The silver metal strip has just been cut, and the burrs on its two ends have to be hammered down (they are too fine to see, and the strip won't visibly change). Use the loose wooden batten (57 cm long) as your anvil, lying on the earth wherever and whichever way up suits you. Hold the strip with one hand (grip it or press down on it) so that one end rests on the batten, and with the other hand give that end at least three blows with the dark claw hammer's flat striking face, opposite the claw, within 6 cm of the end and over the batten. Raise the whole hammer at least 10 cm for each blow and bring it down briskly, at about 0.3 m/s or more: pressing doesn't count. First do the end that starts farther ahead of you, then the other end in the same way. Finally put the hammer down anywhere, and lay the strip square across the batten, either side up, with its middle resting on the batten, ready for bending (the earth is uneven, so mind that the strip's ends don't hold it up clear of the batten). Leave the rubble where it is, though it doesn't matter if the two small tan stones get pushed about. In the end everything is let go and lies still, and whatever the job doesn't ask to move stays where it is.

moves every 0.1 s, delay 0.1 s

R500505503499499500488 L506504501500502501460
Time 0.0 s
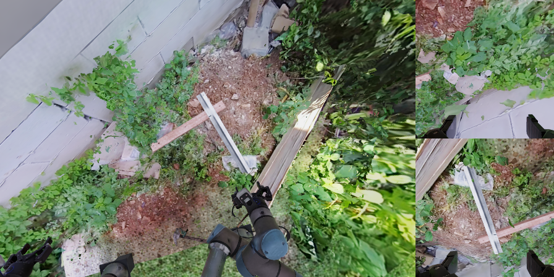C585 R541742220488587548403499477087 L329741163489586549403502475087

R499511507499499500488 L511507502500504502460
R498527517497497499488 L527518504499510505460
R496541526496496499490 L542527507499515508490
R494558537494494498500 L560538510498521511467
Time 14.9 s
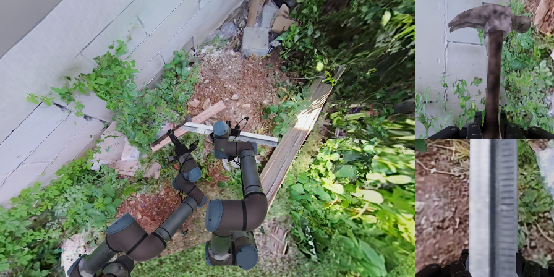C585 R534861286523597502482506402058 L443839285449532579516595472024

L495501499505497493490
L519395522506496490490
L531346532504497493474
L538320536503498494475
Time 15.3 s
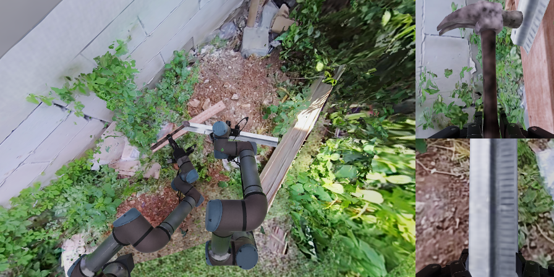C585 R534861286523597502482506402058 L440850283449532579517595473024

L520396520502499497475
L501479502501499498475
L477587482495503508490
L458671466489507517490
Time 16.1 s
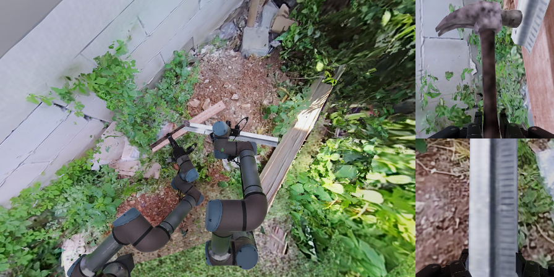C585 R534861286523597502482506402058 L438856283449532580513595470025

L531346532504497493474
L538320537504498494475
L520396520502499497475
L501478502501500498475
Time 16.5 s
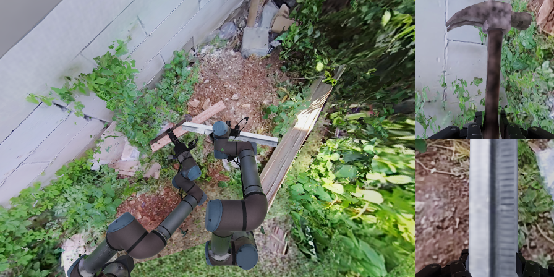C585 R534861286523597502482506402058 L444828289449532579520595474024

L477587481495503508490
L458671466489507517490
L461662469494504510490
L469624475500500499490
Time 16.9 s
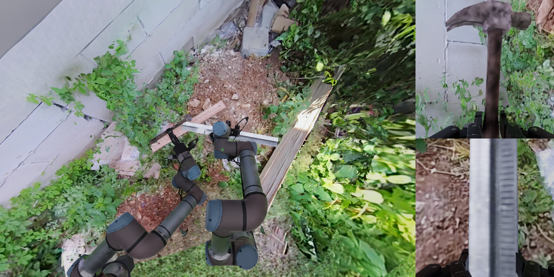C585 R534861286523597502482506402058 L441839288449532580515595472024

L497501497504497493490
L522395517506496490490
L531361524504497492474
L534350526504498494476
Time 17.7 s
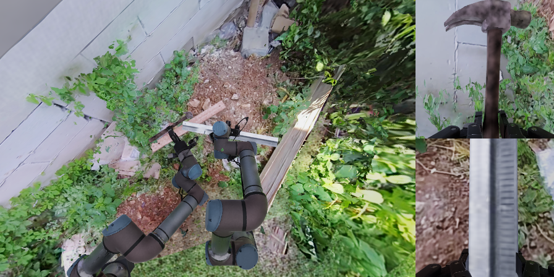C585 R534861286523597502482506402058 L444821291449533579521594475024

L503489501
L502493500
L502495500
L501496500
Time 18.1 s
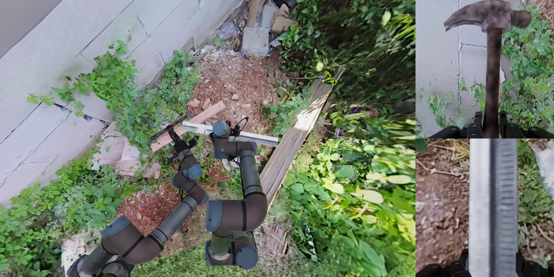C585 R534861286523597502482506402058 L445818291449533580521594475024

L501496500
L501496500
R500494500 L502495497501500501490
R500487500 L504494493502500502490
R500470499500506500490 L504493491503500503490
R500454500500511501490 L505493489503500503490
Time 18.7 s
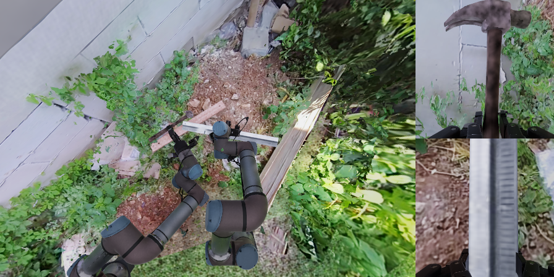C585 R534860286523597502482506402058 L445818291449532580521595475024

R499455500501529503490 L503495491503500502490
R499461500502545505490 L502496493
R499473499503559507490 L501497496
R499483499504568508490 L501498498
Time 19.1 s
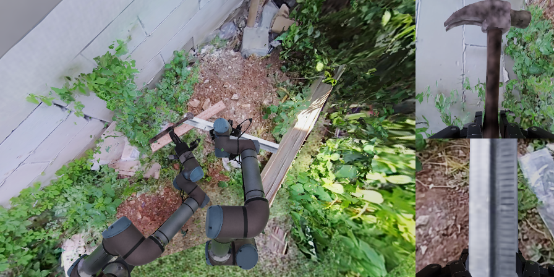C585 R534851286522598499468506405058 L446817289448529580519596477024

R499489499506573508490 L501498499
R499493500507575508490 L501498499
R499495500508576507490
R499496501509576506490
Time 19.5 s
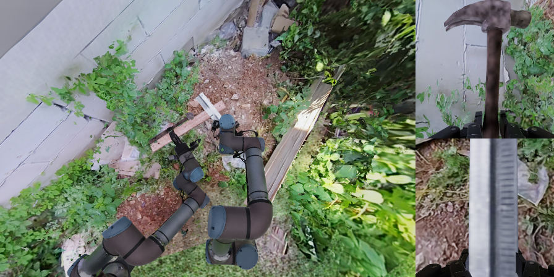C585 R534847285511599493417506444058 L446816288448529581519596478024

R499497500509576505490
R499498500510576503490
R499498500510576501490
R500498500510576500490
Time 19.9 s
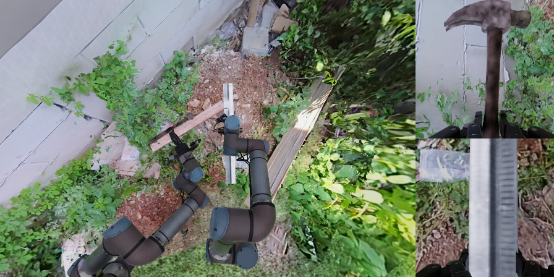C585 R534846285504600495400504496058 L446816288448529581519596478024

R500498500510576498490
R500498500510576497490
R501498500510576495490
R500498500509576494490
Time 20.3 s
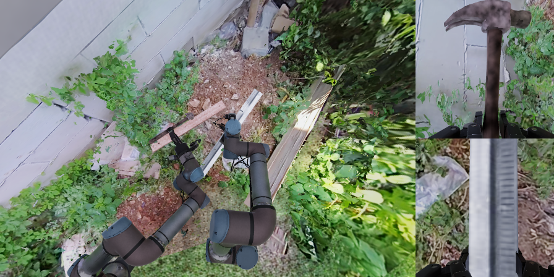C585 R534846285504600501418503557058 L446816288448529581519596478024

R501499500508576492490
R500501499507576491490
R500515499506567492490
R500529499504559493490
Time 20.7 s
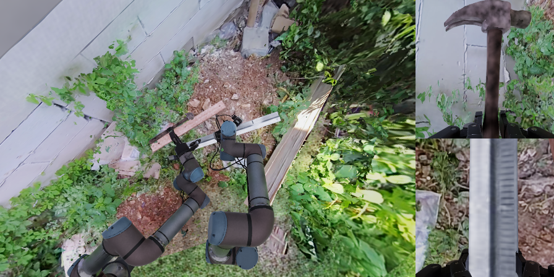C585 R534845285513599503475500597058 L446816288448529581519596478024

R500539500503541495490
R500544500502526497490
R500539501501514498490
R500532501501507499490
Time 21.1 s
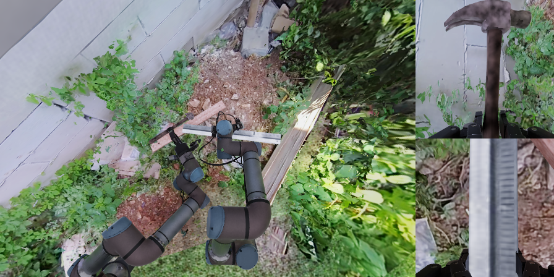C585 R534853285518598500514497599058 L446816288448529581519596478024

R500523500
R500515499
R500509499
R499506499
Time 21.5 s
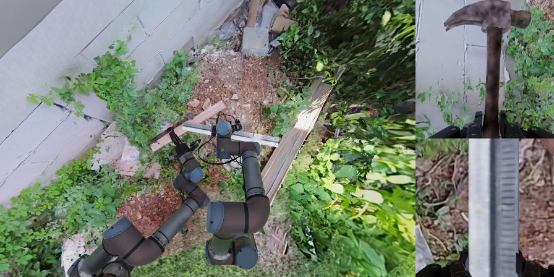C585 R534858285519598500518496598058 L446816288448529581519596478024

R499504499
R499503499
R499502499
hold
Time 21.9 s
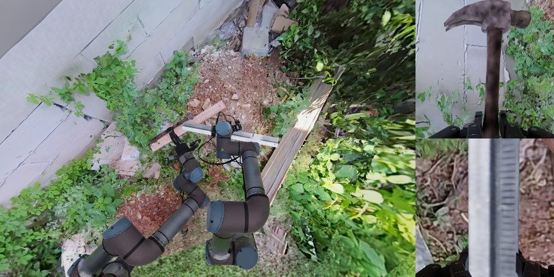C585 R534859285519598500519496598058 L446816288448529581519596478024

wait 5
L495521497497500502490
R501500501499500499490 L490542494495500504490
R501500501 L471612481489503513490
R501499501 L452676469485506521490
R500499501 L456658471491503512490
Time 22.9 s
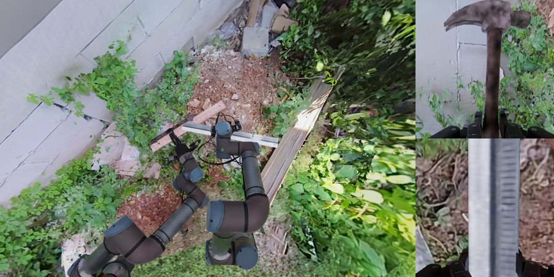C585 R534860285519598500519497598058 L445822287448529580517596476024

L465621477499499501490
L495501499504497493490
L524396520506496491490
L538347529505497493474
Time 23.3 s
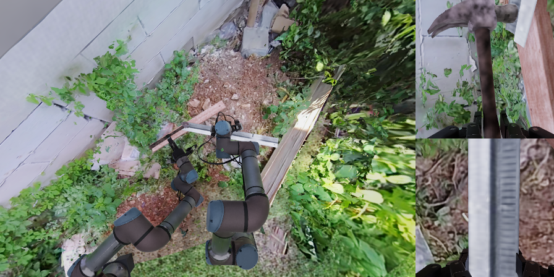C585 R534860285520598499519497598058 L436855281447530579509595470026

L546320534504498495476
L525396518503499497476
L503479501501500498476
L473587481495503508490
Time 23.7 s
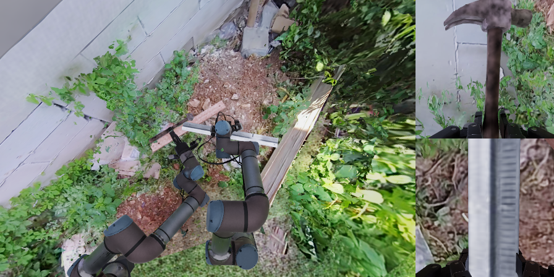C585 R534860285520598499519497598058 L446821289447530579514595474024

L451671467489507517490
L454662469493504510490
L463623475500500499490
L495502498505497493490
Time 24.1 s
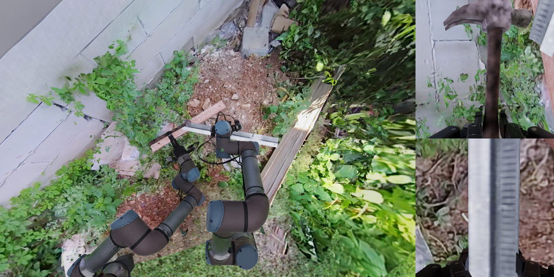C585 R534860285520598499519497598058 L438848284447530579507595469024

L524396520506496490490
L538347529505497493474
L546320534504498494476
R500500500500500499490 L525396517503499497476
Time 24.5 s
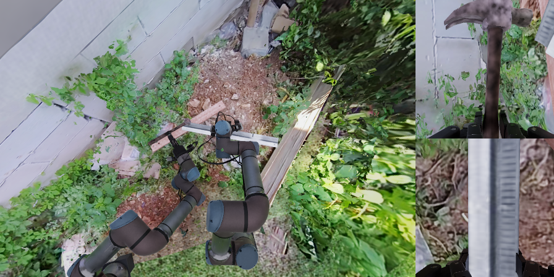C585 R534860285520598499519497598058 L439843285447530579512595472024

L502479501501499498476
L473587481495503508490
L451671467489506517490
L454661469493504510490
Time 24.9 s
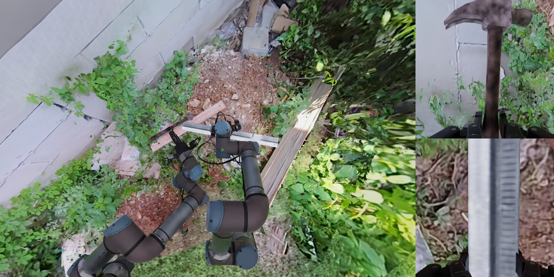C585 R534860285520598499519497598058 L444826288447530579513595473024

L463623475500500499490
L494502498505497493490
L523396520506496490490
L538347530505497493490
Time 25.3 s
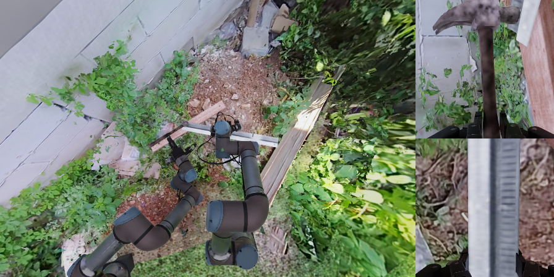C585 R534860285521598499519497598058 L436854283447530579509595470024

L546320534504498495476
L525396518503499497476
L502479501501499498476
L473587481495503508490
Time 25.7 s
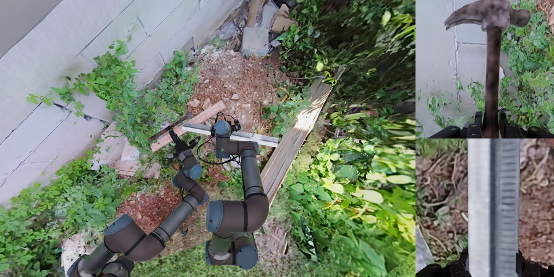C585 R534860285521598499519497598058 L444822290447530579514595473024

L451671467489506517490
L454661469493504510490
L463623475500500499490
L496502496505497493490
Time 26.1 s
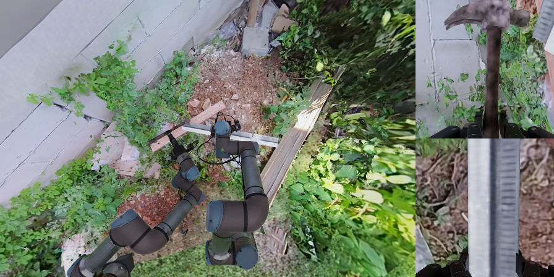C585 R534860285521598499519497598058 L437848286447530579507595469024

L526396516506496490490
L536362523505497493475
L540350525504498495476
L528388518503499497476
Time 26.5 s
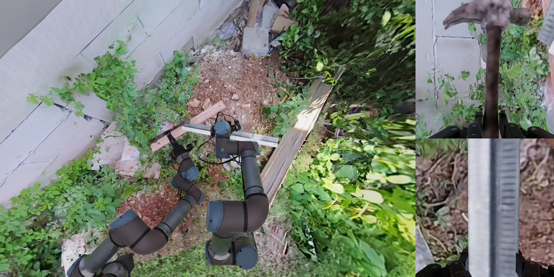C585 R534860285521598499519497598058 L440838287447530579513595472024

L517430510501500498476
L509460505
L505479502
L503489501
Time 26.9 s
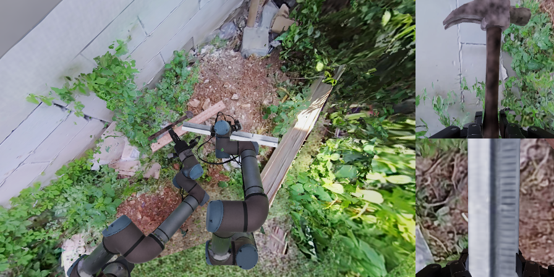C585 R534860285521598499519497598058 L445818291447530579515595474024

L502493500
L501495500
L501496500
L501497500
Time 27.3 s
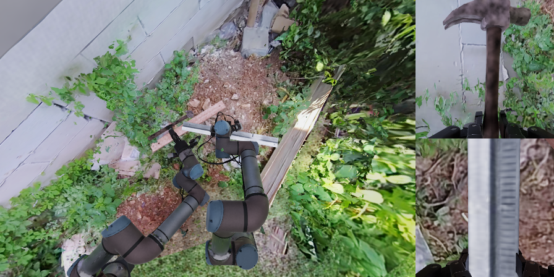C585 R534860285521598499519497598058 L445816291447530579515595474024

L501497500
L501497500
L502501495498499499490
L502504489495499497490
R501493500 L505514473487498493490
R501487500 L507524458479497489490
R494470502501503500490 L509535440471496485490
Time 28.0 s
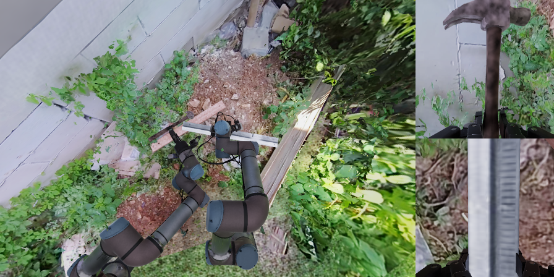C585 R534859285521598499519497598058 L446817289447535577518594470024

R486456505501505500490 L511543426464495481490
R462463514503516500490 L512548416459494479490
R438474522504525500490 L512551409456494478490
R420489528505533500490 L513552406455494477490
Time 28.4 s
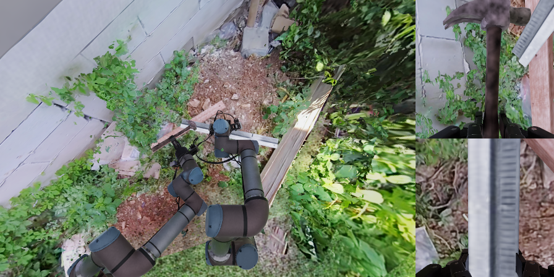C585 R532853286521598499522497598058 L449825276452558566530581450024

R407502532505538500490 L514552404455494477490
R401510533506540500490 L514551405455494477490
R398513534506541499490 L515550405454494477490
R399514533506540499490 L515550405454494477490
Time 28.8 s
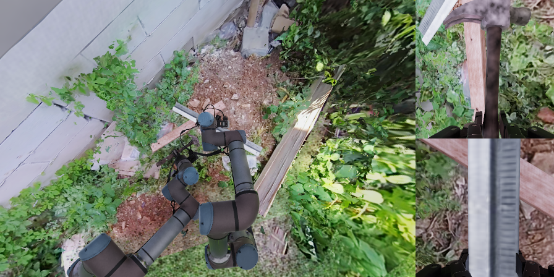C585 R510850294520598497551492585058 L453840251465588532547546425024

R402515532506540499490 L516549406454494476490
R416523526505534499490 L515551412457494478490
R430531522504528499490 L514553418460494479490
R452537514502519499490 L510557435469495484490
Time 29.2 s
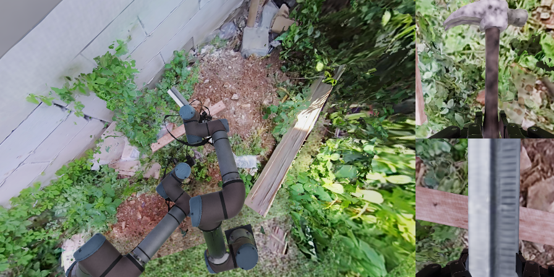C585 R487854301520598496576487564058 L457852229483599496556506417023

R470541508501512499490 L507559451476497488490
R483536504500506500490 L504555469485498492490
R492530501500503500490 L502551482491499495490
R495520501 L500541490495499498490
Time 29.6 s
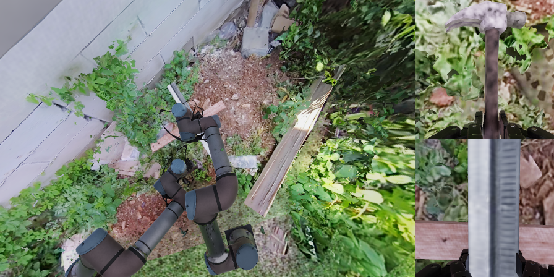C585 R479863304520598495583486554058 L460865217495596474558481421023

R497513500 L499532494
R498507500 L499521497
R498504500 L498514497
R499503500 L498509498
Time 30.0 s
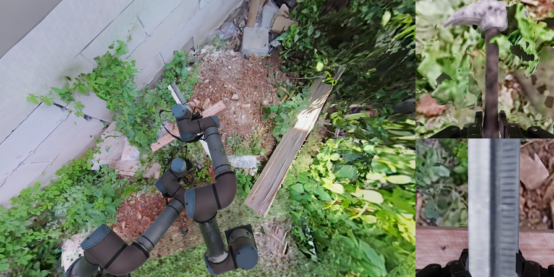C585 R478866304520598495583486553058 L460872215497596471558478421023

R499502500 L498506498
L498505498
L498504498
L498504498
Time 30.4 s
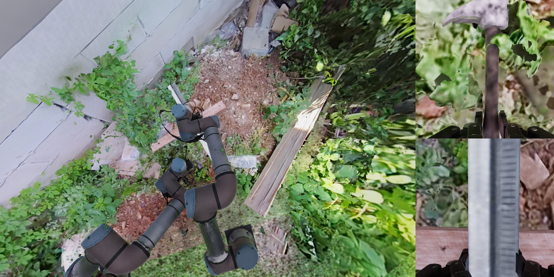C585 R478867304520598495583486553058 L460873215497596471558478422023

L498504498
L498504498
L499503499
L499502499
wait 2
